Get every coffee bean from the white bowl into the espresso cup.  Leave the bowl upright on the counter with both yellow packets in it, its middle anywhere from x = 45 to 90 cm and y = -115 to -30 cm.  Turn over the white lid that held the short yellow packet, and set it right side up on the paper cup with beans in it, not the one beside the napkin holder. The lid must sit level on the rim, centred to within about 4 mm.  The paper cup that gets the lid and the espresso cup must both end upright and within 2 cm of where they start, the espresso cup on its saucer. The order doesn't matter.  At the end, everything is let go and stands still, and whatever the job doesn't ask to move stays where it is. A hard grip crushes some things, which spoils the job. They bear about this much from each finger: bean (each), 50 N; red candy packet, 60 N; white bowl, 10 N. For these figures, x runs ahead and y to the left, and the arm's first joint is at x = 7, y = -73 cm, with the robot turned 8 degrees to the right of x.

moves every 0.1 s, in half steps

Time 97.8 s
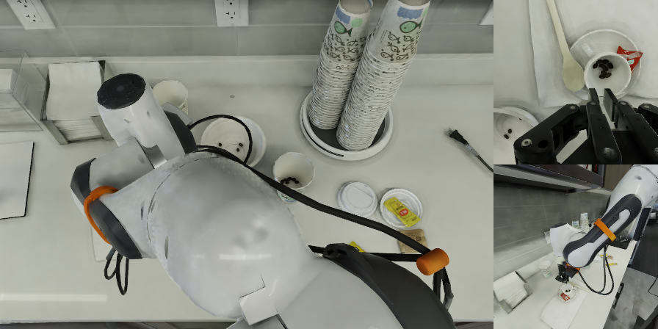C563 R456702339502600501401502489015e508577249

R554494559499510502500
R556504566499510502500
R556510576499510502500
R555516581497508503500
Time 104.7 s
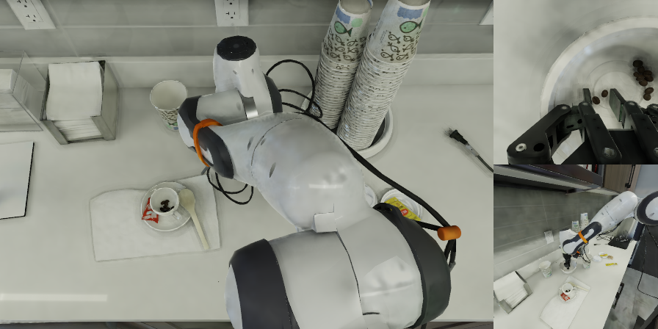C563 R493722374501600501413502451029e520604270

R501502496
R501502496
R501502496
R501502496500500500471
R501502496500500500471
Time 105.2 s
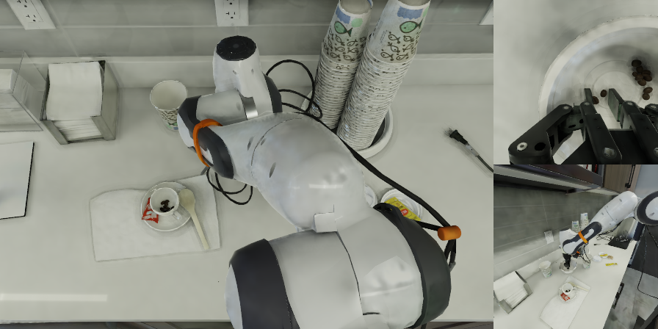C563 R492722374501600501413501451022e520604270

R501502496500500500474
R505502494498500499483
R507502495498500499492
R507502495498500499492
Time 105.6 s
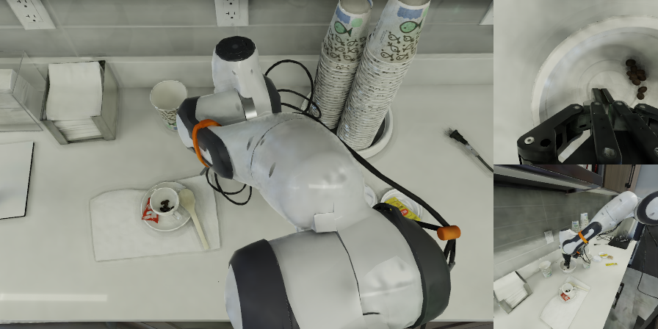C563 R492722374501600501413501451008e520604269

R507502495498500499492
R507502495
R507502495
R507502495
R507502495
R507502495
R507502495
R507502495
R507502495
R507502495
R507502495
R507502495
R507502495
R504472493
R502444491
R491400479
R476362469498502499492
R456372447
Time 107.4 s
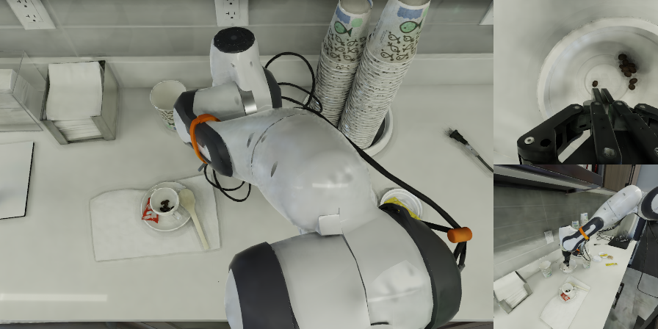C563 R491713374501600503413502451008e520599267

R440398425496504499492
R432434410494506498492
R447462423494504498492
R449474428496504499492
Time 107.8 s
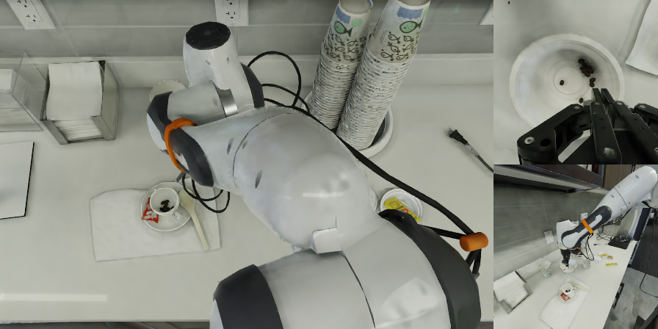C563 R482705364501600501412502453008e518589261

R446478433497506500492
R439476433500506500492
R448476447
R443472444502506501492
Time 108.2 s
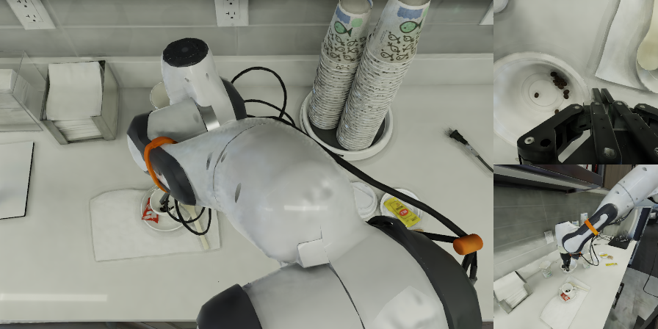C563 R474705355502600500411501455008e515585257

R440472441502506501492
R434472436502506501492
R446472449
R443472446503506500492
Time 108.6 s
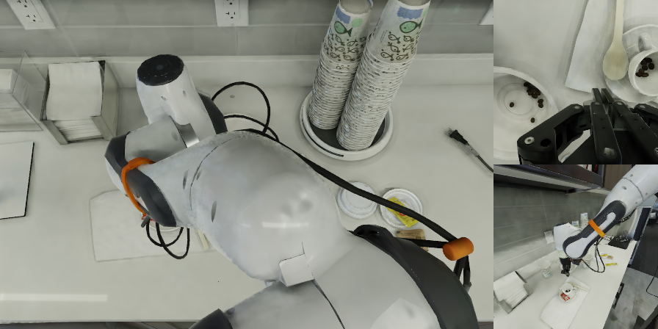C563 R465705346502600499410501456008e512581254

R440472447503506500492
R434472439503506500492
R446472452
R450480457504504501492
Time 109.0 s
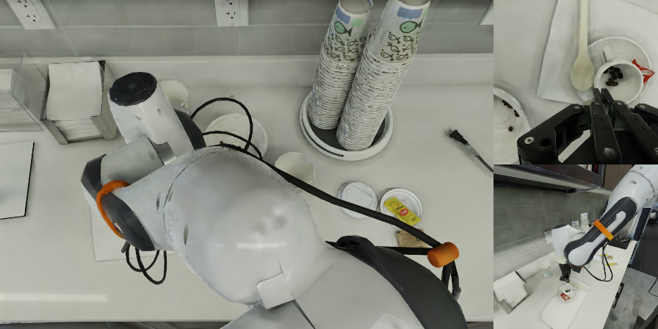C563 R457704338502600499409501458008e510578250

R457488464
R462494468503504500492
R470494477
R479498490
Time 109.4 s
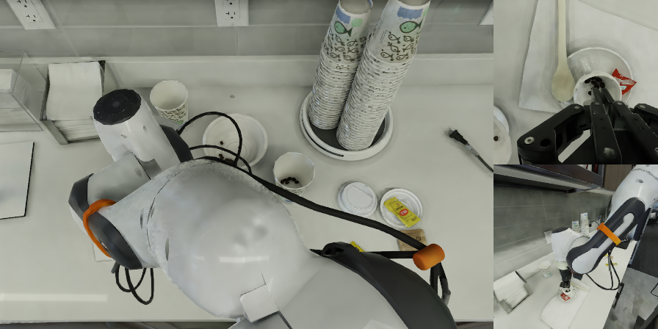C563 R452706332502600499409502460008e508577249

R489500504
R494504510
R495506515
R496508517
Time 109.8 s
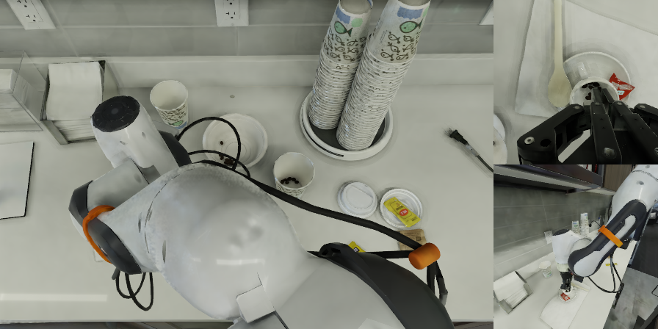C563 R452708331502600499408502460008e507578249

R496510520
R497512521
R496512523
R496506523
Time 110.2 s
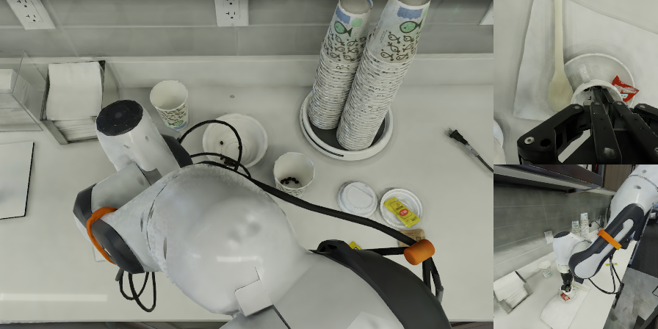C563 R452711331502600499408502460008e507578249

R495500522
R495496522
R492494522
R492492522
R493492520
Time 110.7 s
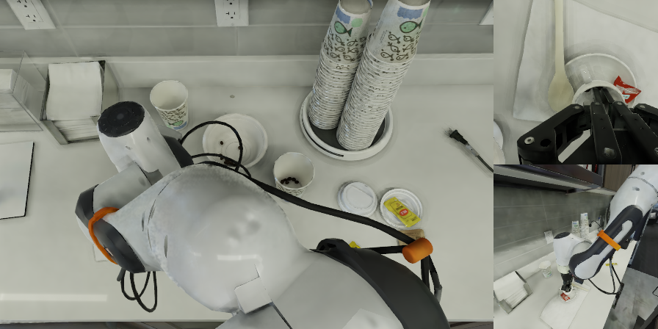C563 R453711331502600500408502460008e507579250

R493494520
R493494518
R492498512
R493500505
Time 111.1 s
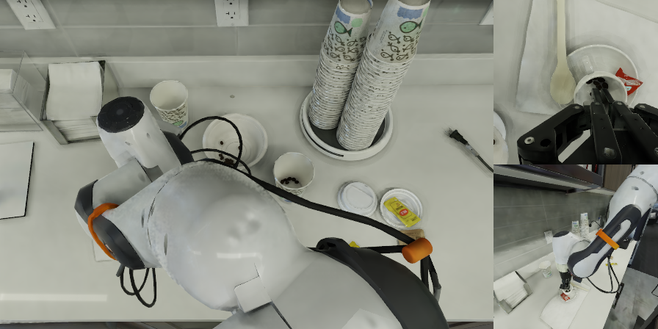C563 R452710334501600501408502460008e507579250

R496502499
hold
hold
R503498497
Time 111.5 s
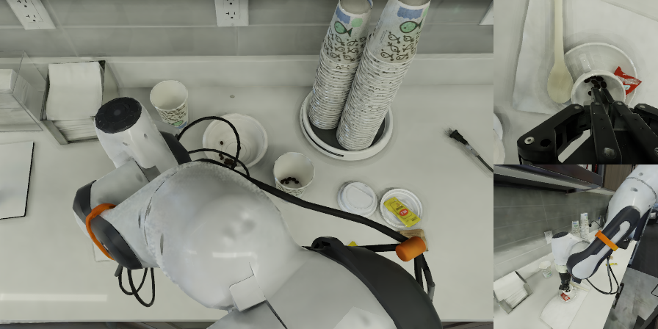C563 R451711334502600501408502460008e506580250

R504498498
R503498497
R503498497
R501498496
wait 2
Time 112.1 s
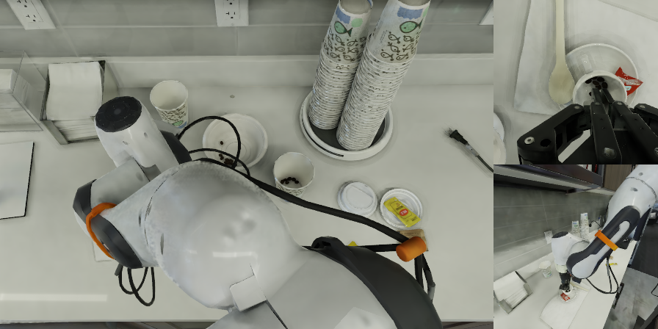C563 R452711334502600501408502460008e506580250

R500498497499500502514
R500498497499500502507
R498498499500500503507
R498496499
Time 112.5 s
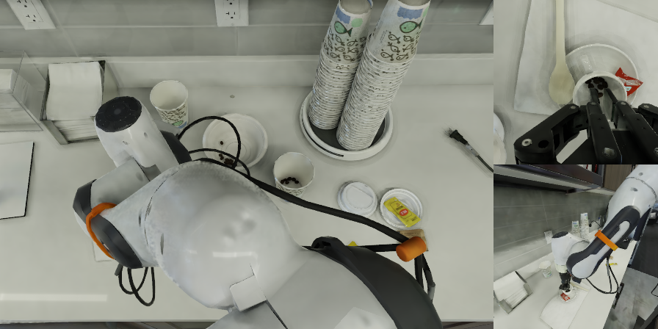C563 R452711334502600501408502460014e506580250

R498472499
R498448499
R517438520499502502500
R536438538499504502500
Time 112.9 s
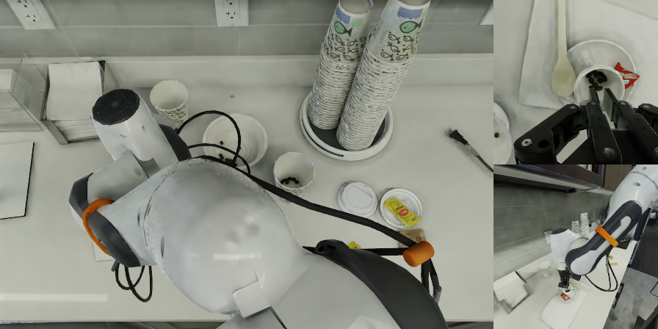C563 R452706335502600501408502461014e507579249

R537452540
R548476551
R552494560499500502500
R554504567
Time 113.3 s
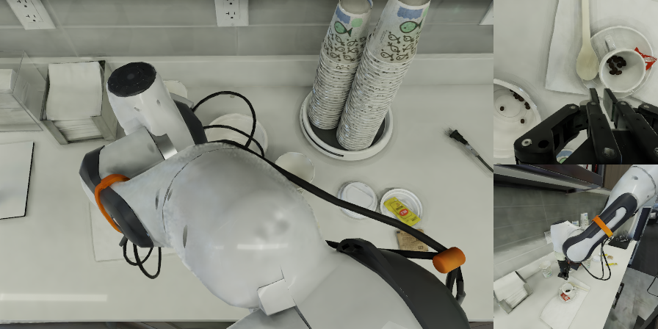C563 R460700343502600502407503465014e510578250

R554512575497500503500
R553516582497500503500
R552518584
R551518588497500503500
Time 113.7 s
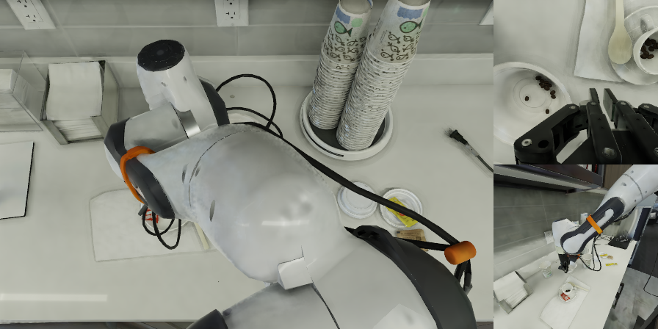C563 R469701353503600501406503467014e512582255

R551518588
R548518588499500502500
R547518587500500503500
R543518582
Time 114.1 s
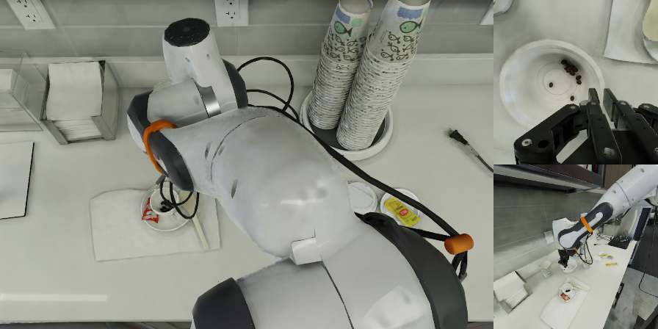C563 R477701365503600501405503469014e514588260

R538518572499500504500
R531518563
R523516551
R516514543
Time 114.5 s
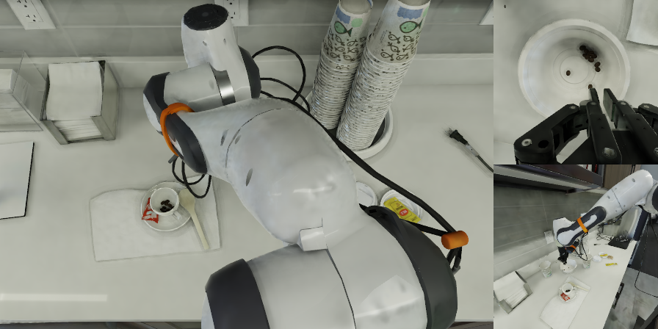C563 R483702372502600501404502471014e516594264

R514512536
R512512532
R512512529499498502500
R514512527
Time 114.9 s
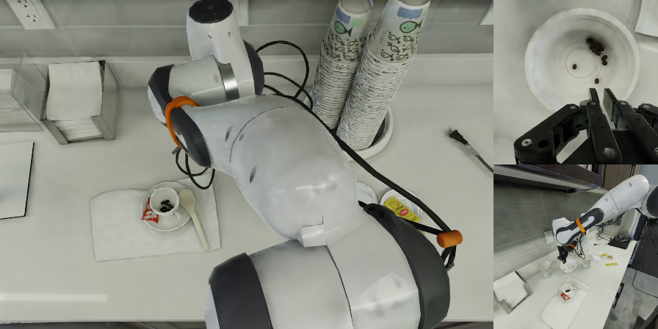C563 R484702376502600501404502472015e516597266

R514512527
R514512527
R510512522
R509512518
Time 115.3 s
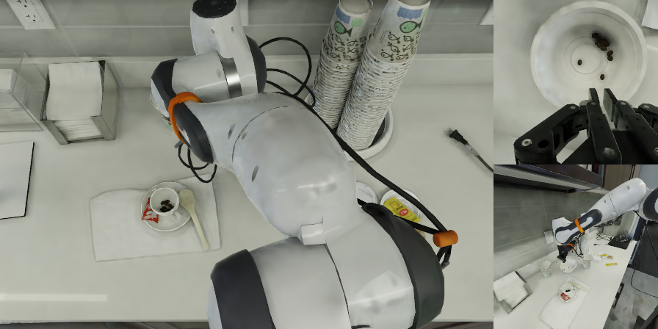C563 R486703378502600500404502472015e516600267

R505512512
R505510510
R504510508
R504510508
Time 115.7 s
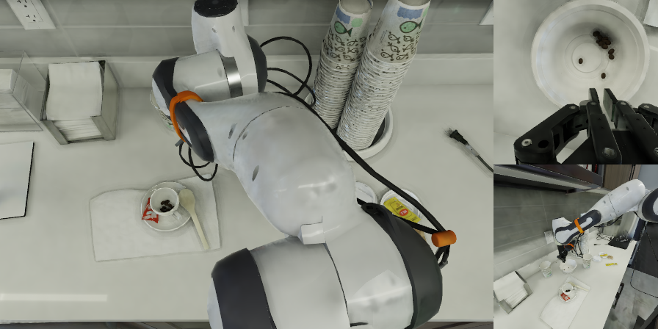C563 R486703379502600500404502472015e516601268

R503510505
R503508505
R500504503
hold
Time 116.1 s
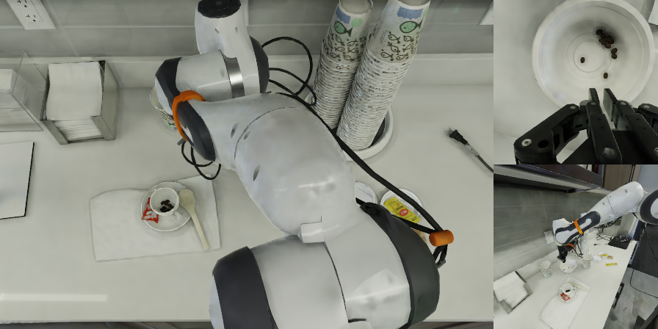C563 R486704379501600500405501470015e516602268

hold
hold
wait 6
R491512474500494500509
R483524452500488500509
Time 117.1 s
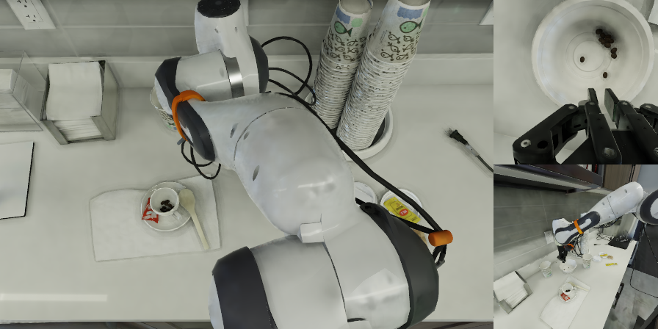C563 R486705379501600500405501469021e516602268

R478544434500484500506
R477552431503484500500
R482548435504486501500
R492530451506488500500
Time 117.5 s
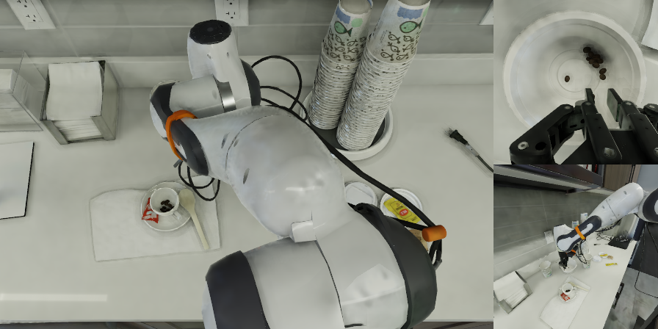C563 R482714371501600498407500463024e515600267

R500522466506492500500
R504518480506494500500
R503518487506496500500
R505518491506496500500
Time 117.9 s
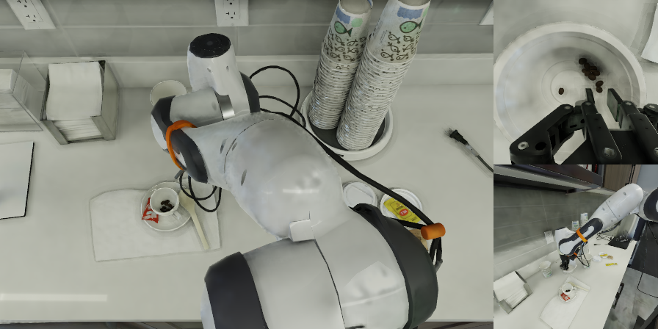C563 R482718368501600498408500462024e515600267

R504516495506496500500
R504518498506496500500
R504520501507498501500
R503522503508498499500
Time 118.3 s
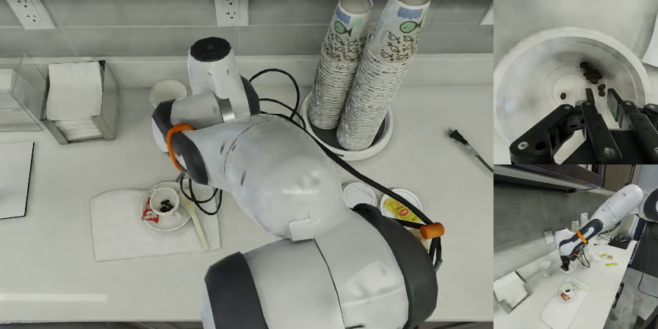C563 R482719368501600498408500462024e515600267

R503526503508498499500
R503526503506498500500
R505520504506498500500
R505514504507498498500
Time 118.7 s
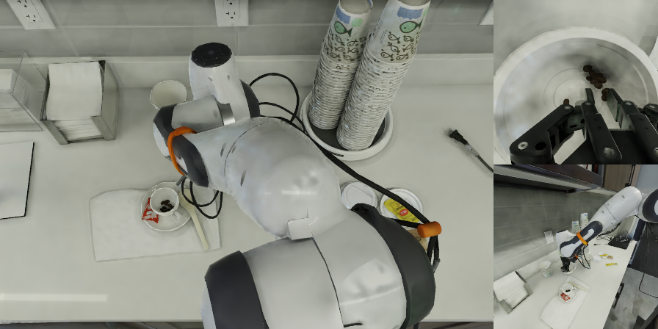C563 R482722367501600498408500462024e515601267

R505510507507498498500
R505508507507498498500
R505508507507498498500
R505508507507498498500
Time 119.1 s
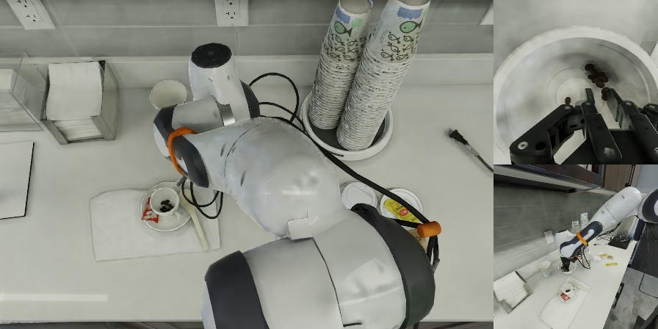C563 R482722368501600499408500461024e515601267

R505508504506498500500
R503506500
R503504497
R500504494
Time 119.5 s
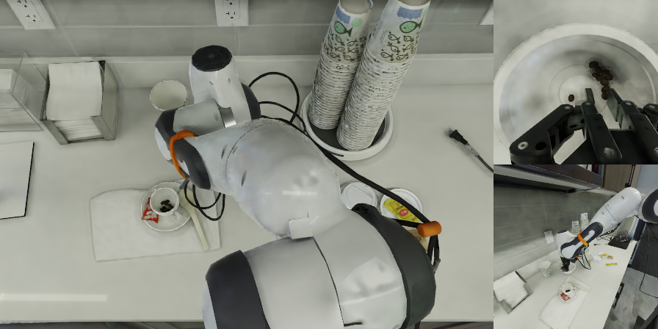C563 R482722369501600501408502460024e515601267

R498502493
R499502492
R499502492500502500476
R499502492500502500476
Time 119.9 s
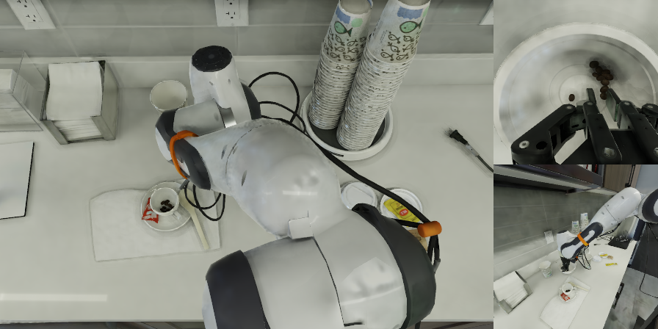C563 R482722369501600501408502460016e515601267

R499502492499502502479
R501502490497502500488
R501502490497502500493
R501502490497502500493
R501502490497502500493
R501502490
R501502490
R501502490
R501502490
R501502490
R501502490
R501502490
R501502490
R501502490
R501502490
R501502490
R501502490
R498472487
R496442486
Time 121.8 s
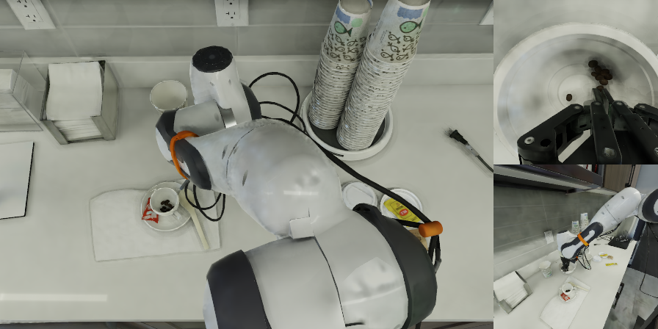C563 R482722369501600502408502460007e515600267

R485400474
R474360465
R460372442
R449398425
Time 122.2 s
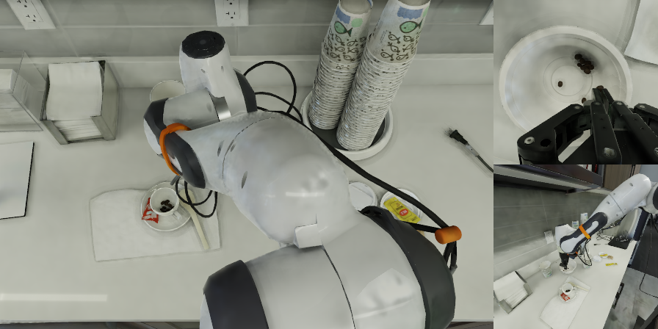C563 R478709366500600503408501460007e515593263

R442434411
R455462423
R454474427
R453476431
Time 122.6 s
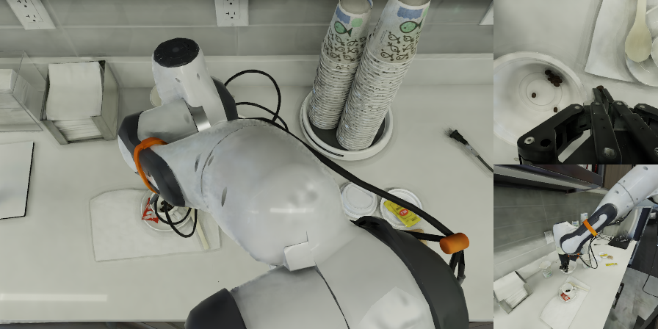C563 R470705355501600500408501460007e513585257

R446476431
R454474446
R451472443
R449470443
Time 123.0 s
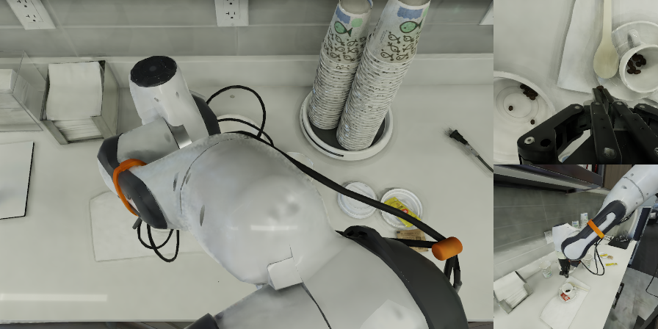C563 R462705345501600499408500460007e511581253

R442470435
R453472450
R456480452
R463488460
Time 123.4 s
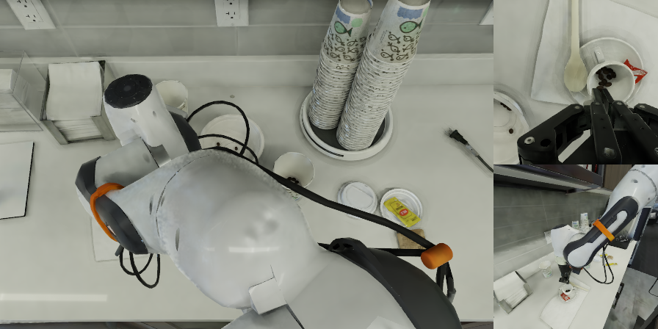C563 R455705336501600499408501460007e509578250

R466494466
R471492475
R482498490
R492500504
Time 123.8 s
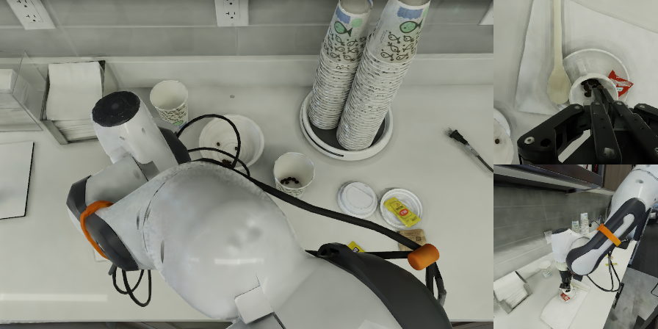C563 R451707331501600499408501460007e507577248

R498502512
R498502514
R497506519
R499508523
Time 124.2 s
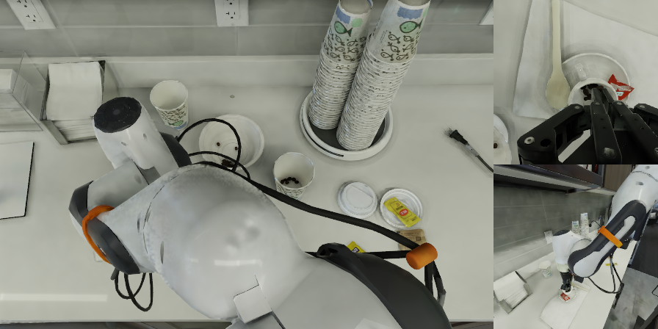C563 R452709330501600499408501460007e507578249

R501512524
R499512526
R498508524
R496502523
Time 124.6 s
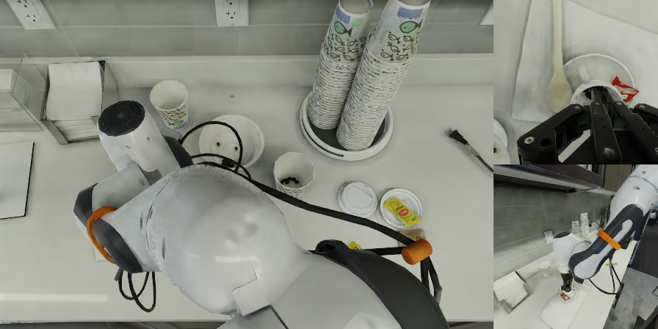C563 R452711330501600499408501460007e507579249

R496496523
R495492525
R495492525
R495492522
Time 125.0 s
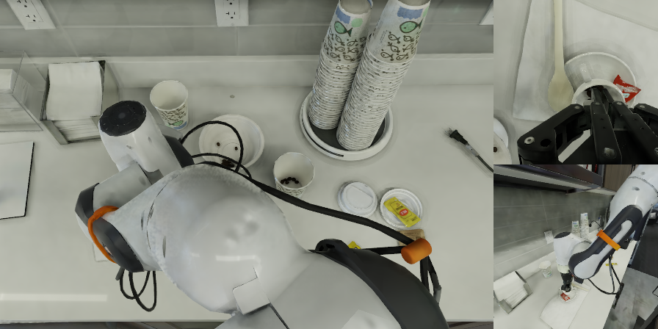C563 R452711332501600500408501460007e507579250

R493494518
R492496512
R495502506
R497504500
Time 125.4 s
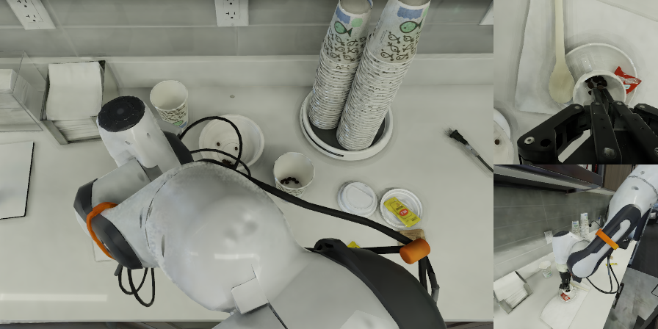C563 R452710334501600501408501461007e506579250

R500504497
hold
hold
R503496497
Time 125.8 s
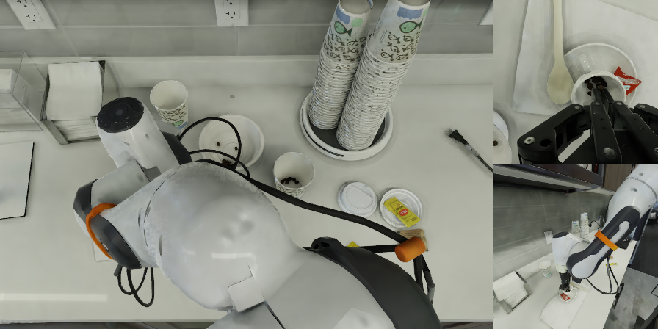C563 R451711334501600501408501461007e506580250

R503496497
R503496497
R503498497
R503498497
R503498497
R501496498
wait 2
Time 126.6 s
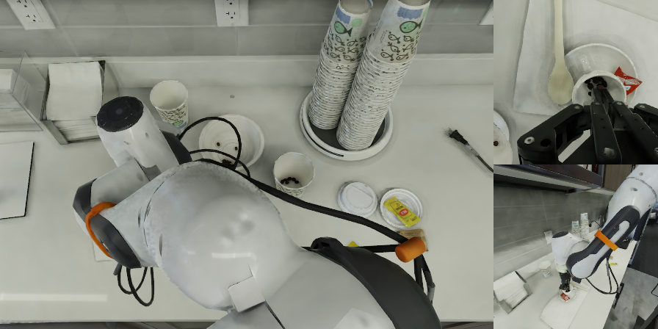C563 R451711334501600501408501461007e506580250

hold
hold
R501498498500500500514
R501498498500500500508
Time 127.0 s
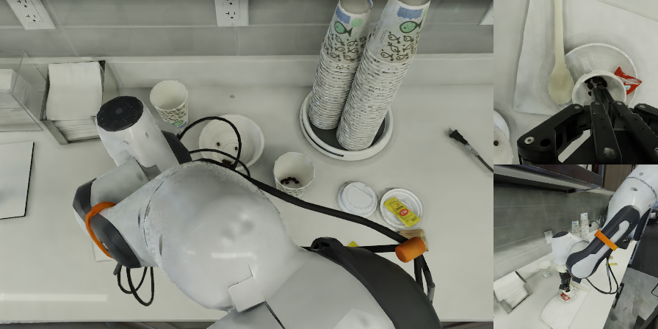C563 R451711334501600501408501461012e506580250

R501498498500500500507
hold
R501472498
R501448498
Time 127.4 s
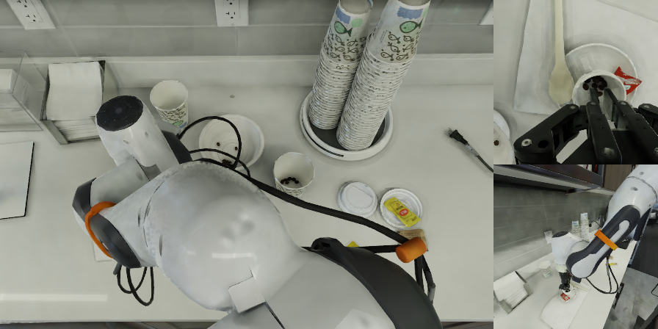C563 R452710334501600501408502461015e506579250

R517440520
R533442541
R535458545
R546482557
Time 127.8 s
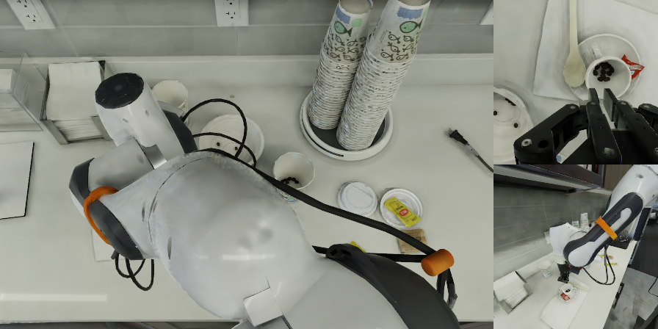C563 R456701339503600501407503463015e508577248

R549500566
R550512574497494503500
R549520581497494503500
R547524587498494506500
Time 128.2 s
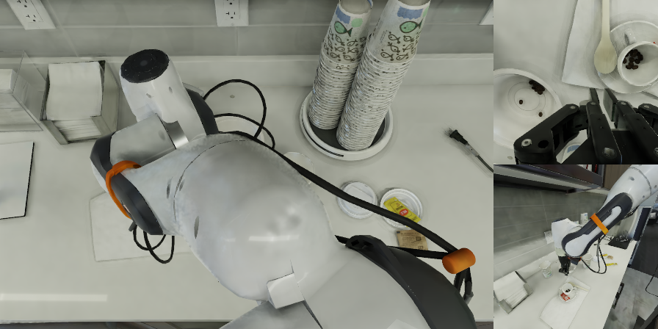C563 R465699348504600502407504463015e511579251

R544526590498496506500
R544526590498496506500
R543524592498496506500
R541524590498494506500
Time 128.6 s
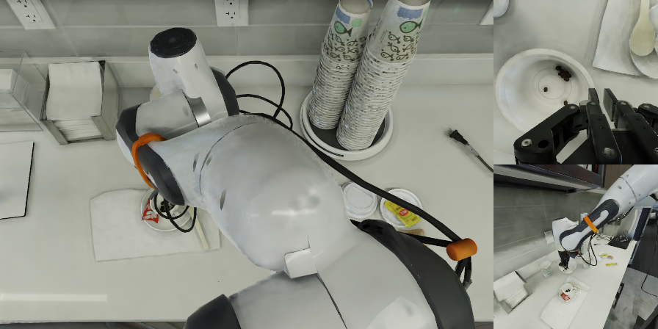C563 R474700359504600502407505463015e513585257

R540524592498494506500
R535524585498496506500
R529526577496496507500
R521526568498496509500
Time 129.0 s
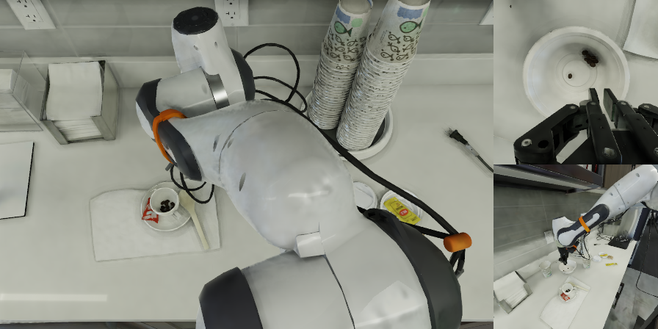C563 R482701370505600501407505463015e515591262

R510524553498496509500
R506522545499496507500
R504520538499496507500
R503520534499494507500
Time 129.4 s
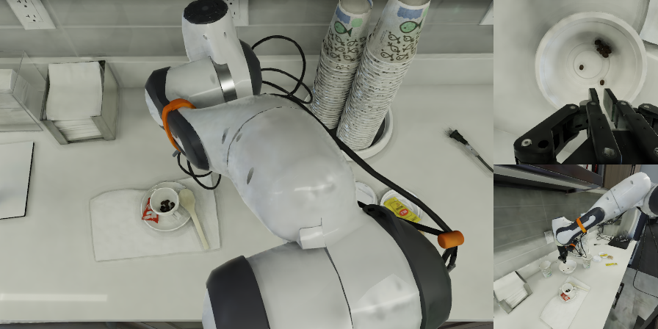C563 R485701375504600502407505463015e516596265

R503520531499494507500
R504520529498496509500
R505520528496496507500
R505520528498496506500
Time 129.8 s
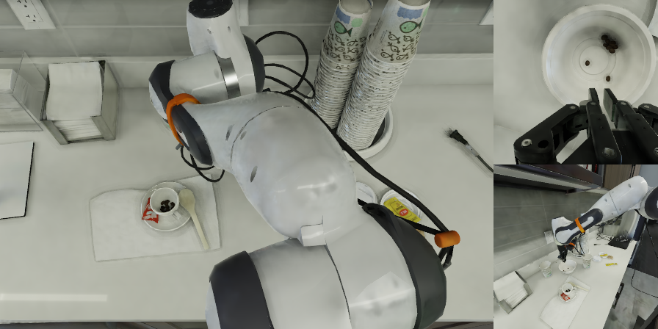C563 R486702377505600501407505462015e516599267

R502520525499496507500
R497520519499496507500
R495520515499496507500
R494518510499496507500
